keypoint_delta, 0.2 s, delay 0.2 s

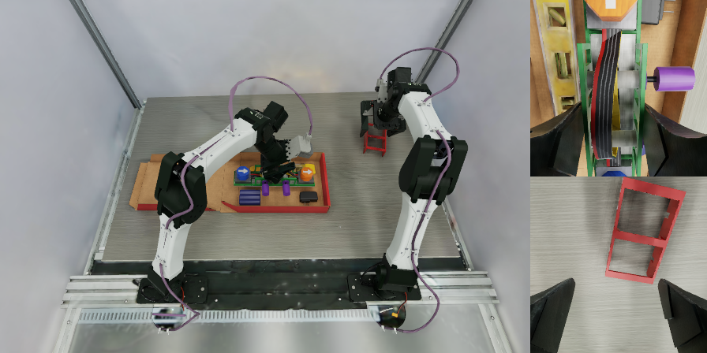R 377 751 612, 2 91 41, 100 -2 -2, 86. L 29 751 448, 47 88 -7, 3 -10 -99, 54. Camera 853, -1 87 50, 100 2 0

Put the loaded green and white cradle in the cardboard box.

R516497519511491531522493493 L509467500518496556522483474
